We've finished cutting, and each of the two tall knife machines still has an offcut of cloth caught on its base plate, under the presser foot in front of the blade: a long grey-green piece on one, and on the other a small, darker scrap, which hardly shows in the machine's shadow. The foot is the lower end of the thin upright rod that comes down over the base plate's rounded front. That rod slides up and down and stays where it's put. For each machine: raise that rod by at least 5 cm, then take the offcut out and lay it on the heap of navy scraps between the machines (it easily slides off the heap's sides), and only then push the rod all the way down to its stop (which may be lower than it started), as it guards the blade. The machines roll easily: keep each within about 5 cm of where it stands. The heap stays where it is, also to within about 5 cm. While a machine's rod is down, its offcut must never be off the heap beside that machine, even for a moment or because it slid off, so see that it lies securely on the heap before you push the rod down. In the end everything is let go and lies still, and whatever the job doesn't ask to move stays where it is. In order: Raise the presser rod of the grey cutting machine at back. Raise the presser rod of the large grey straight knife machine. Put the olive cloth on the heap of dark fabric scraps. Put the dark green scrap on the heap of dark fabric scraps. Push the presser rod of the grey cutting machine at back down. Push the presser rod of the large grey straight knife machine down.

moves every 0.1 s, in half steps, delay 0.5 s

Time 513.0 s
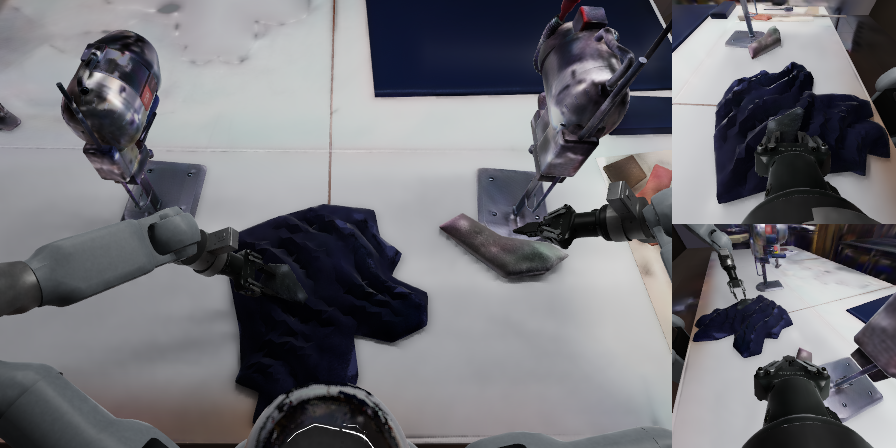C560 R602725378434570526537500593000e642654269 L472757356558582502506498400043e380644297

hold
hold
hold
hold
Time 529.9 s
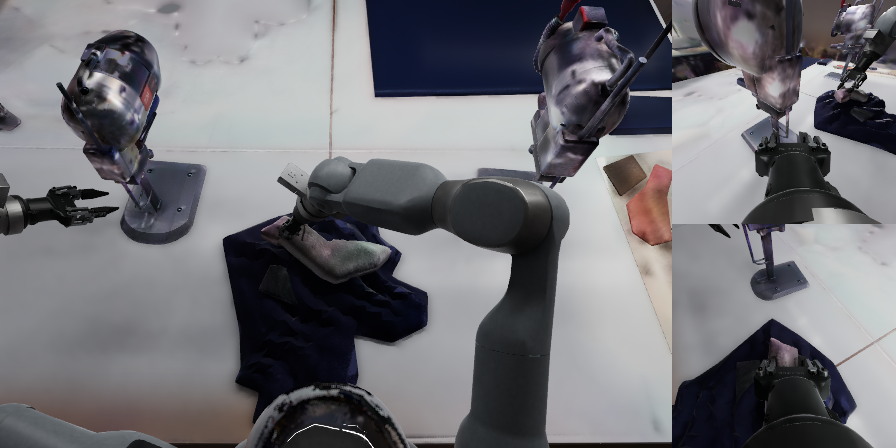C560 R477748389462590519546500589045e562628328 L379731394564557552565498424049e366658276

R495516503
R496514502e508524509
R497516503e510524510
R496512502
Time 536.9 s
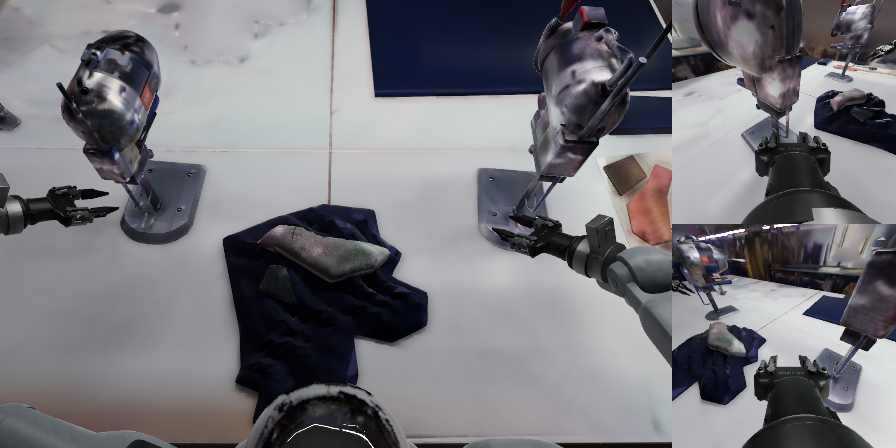C560 R599724383449557565579501561049e642645251 L379731394564557552564498424049e366658276

R553506507
R561504511
R574502517
R552500512
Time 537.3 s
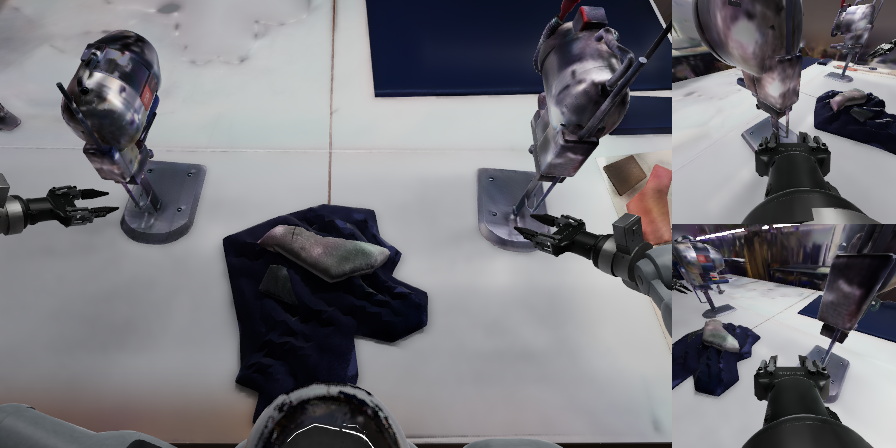C560 R610724383449557565579500562049e642645252 L379731394564557552564498424049e366658276

R533502522
R523502529
R520502529
R517504524
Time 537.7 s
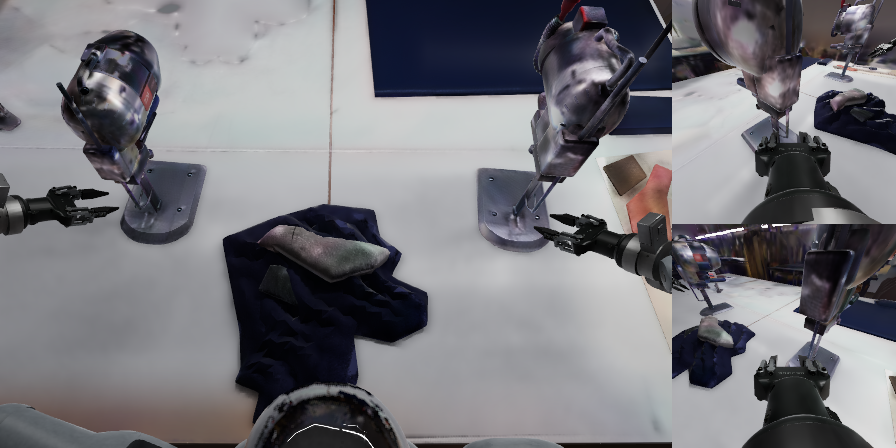C560 R622724384450557565579500562049e643649253 L379731394564557552564498424049e366658276

R513504519
R511502514
R511502512
R510502510
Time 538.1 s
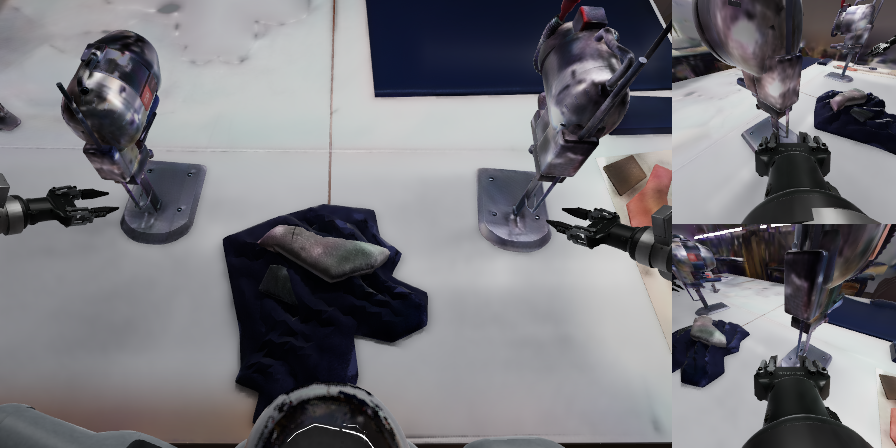C560 R628724389450557565579500561049e644654256 L379731394564557552564498424049e366658276

R508502512
R508500512
R506502508
R505500504
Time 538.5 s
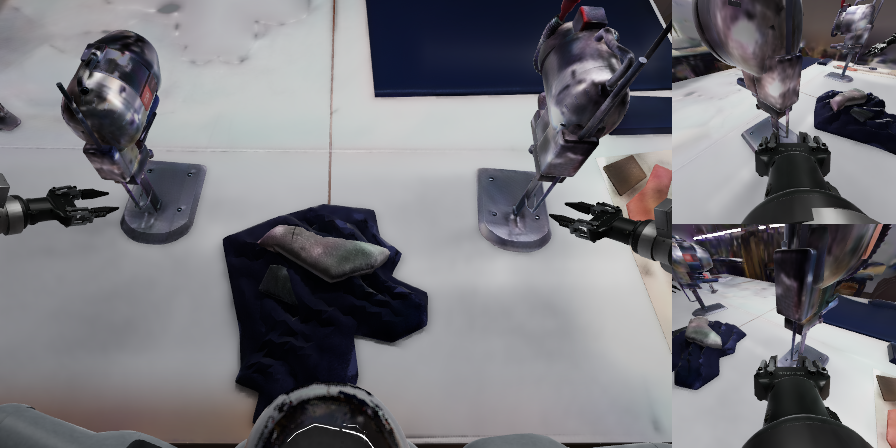C560 R630725393450557565579500561049e643653261 L379731394564557552564498424049e366658276

hold
hold
hold
hold
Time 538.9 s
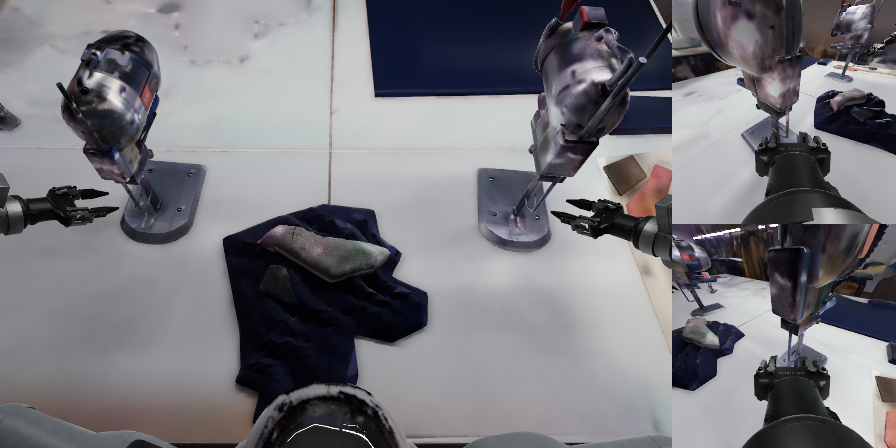C560 R632725395450557565579500561049e643651264 L379731394564557552564498424049e366658276

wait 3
R489514517 L513514513
R478528536 L527528527
R473538540 L536534532
R474540538 L534532531
R476536532 L528530526
R477532528 L528526523
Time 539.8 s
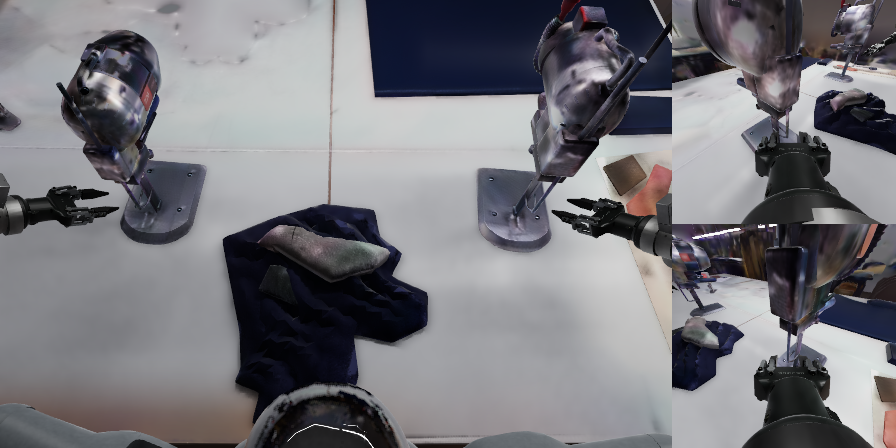C560 R632725396450557566580500561049e642651266 L379731395564557552565498424049e367658277

R489518517500500500492 L515514513500500500492
R496508505500500500492 L505504504500500500492
R503500500500502500484 L499500502500500500484
R503500500500500500484 L499500502500500500484
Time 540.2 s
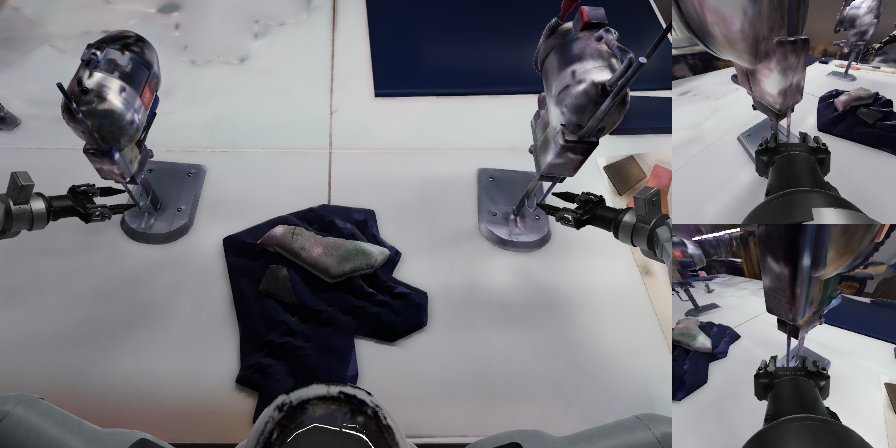C560 R626732404450556566579500561049e639649276 L386738401564557552564498424049e369659283

R501500498500500500484 L499498502500500500484
R503502500500500500484 L502498501501500498484
R500500500500500500484 L502498501500500500484
R501500498500500500486 L500502500500500500486
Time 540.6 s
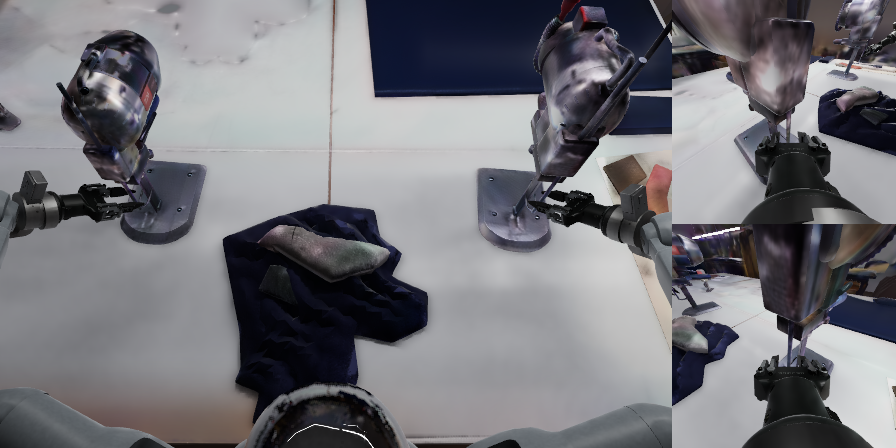C560 R624734406450557566579500561041e638649280 L388740403564557552564498424041e370659286

R500500500500500500488 L498500499500500500489
R500500500500500500491 L500502500500500500491
R498500499500500500493 L501500498500500500493
R498500499500500500495 L501500498500500500495
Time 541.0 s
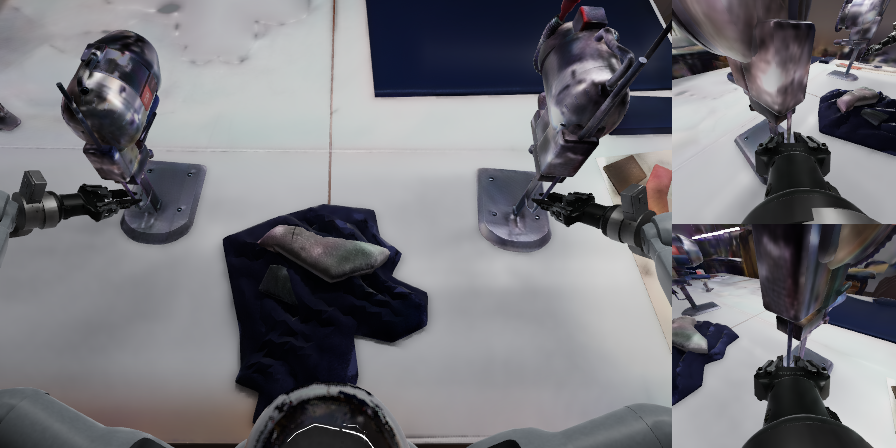C560 R625734406450557566580500561020e638649280 L388740403564556552564498424019e370659286

R498500499500500500495 L500500500500500500495
R500530497 L498526499
R500560497 L498550499
R501556496 L497546497
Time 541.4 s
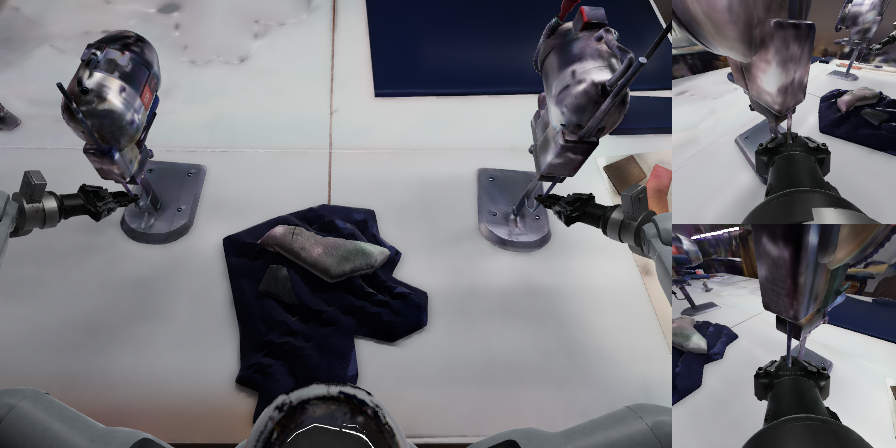C560 R625734407450556566580500560009e638650281 L388740403564557552565498424009e370659286

R501556496 L497542497
R501560496 L497546497
R501558496e499528517 L495544496
R502548494e500526513 L495538496
R502544494 L495534496
R502542494 L495532496
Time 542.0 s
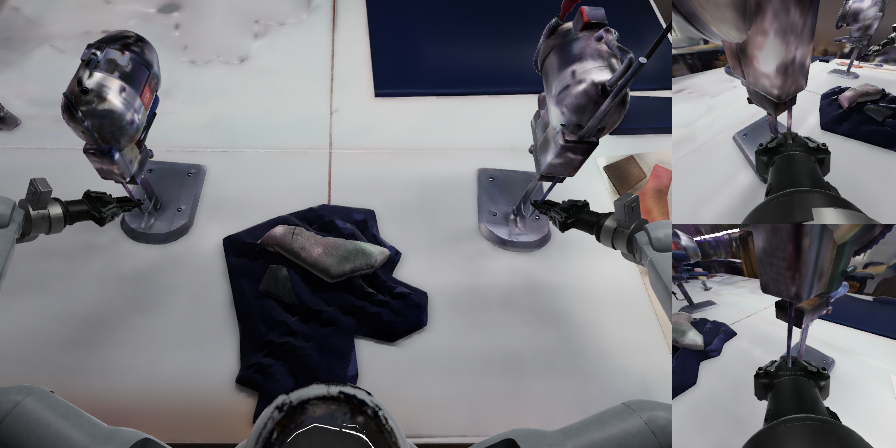C560 R625741407450555567580500560009e638652283 L388746403564556553564498424009e371662288

R502538494 L495526496
R502526494 L495520496
R502524494 L495518496
R502524494 L494518495
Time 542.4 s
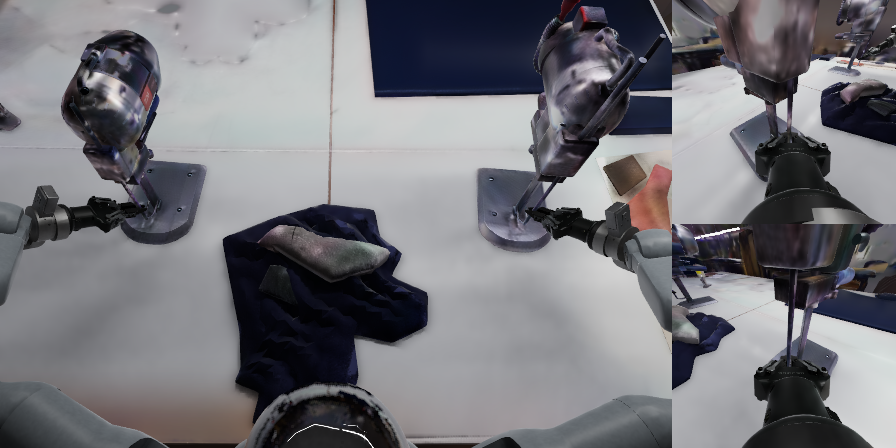C560 R625749407450555567580500560009e637656286 L388753403564556553564498423009e372665291

R502526494 L494520495
R502526494 L495520496
R502526494 L494520495
R502524494 L494518495
